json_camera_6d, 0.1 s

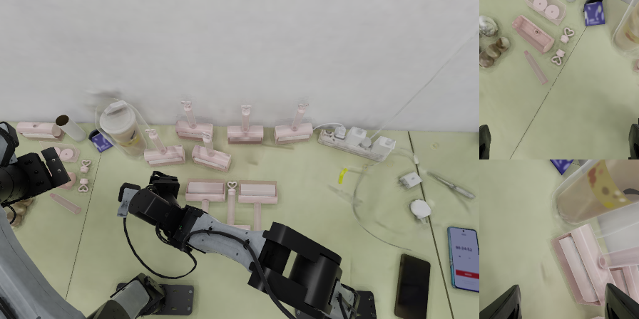R -228 67 738, -49 -41 77, 28 -91 -30, 59. L -393 39 524, -29 1 96, 87 -42 27, 98. Camera 811, 0 -39 -92
{"right": {"position": [-0.228, 0.067, 0.738], "rotation": [-0.828, -0.069, -0.556, 0.280, -0.911, -0.304], "gripper": 0.059}, "left": {"position": [-0.393, 0.039, 0.524], "rotation": [-0.403, -0.909, -0.112, 0.868, -0.418, 0.268], "gripper": 0.098}}

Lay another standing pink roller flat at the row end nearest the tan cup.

{"right": {"position": [-0.231, 0.048, 0.745], "rotation": [-0.677, -0.250, -0.692, 0.554, -0.793, -0.255], "gripper": 0.060}, "left": {"position": [-0.393, 0.039, 0.524], "rotation": [-0.402, -0.909, -0.111, 0.869, -0.417, 0.268], "gripper": 0.098}}
